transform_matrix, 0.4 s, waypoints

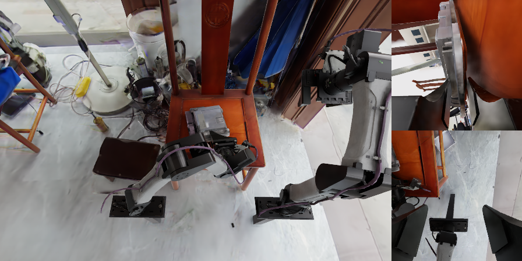R 277 -324 732, 46 2 -89, 0 -100 -2, 87. L 299 -15 456, 96 16 -23, -24 2 -97, 25. Camera -135 47 1297, 48 1 -88, 1 -100 -1
right matrix: 0.885 0.000 0.465 0.277 -0.010 -1.000 0.018 -0.324 0.465 -0.021 -0.885 0.732; gripper: 0.087
left matrix: 0.153 -0.235 0.960 0.299 -0.987 0.019 0.162 -0.015 -0.057 -0.972 -0.229 0.456; gripper: 0.025

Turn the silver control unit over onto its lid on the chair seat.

left matrix: 0.165 -0.209 0.964 0.300 -0.986 -0.024 0.164 -0.017 -0.011 -0.978 -0.210 0.460; gripper: 0.000
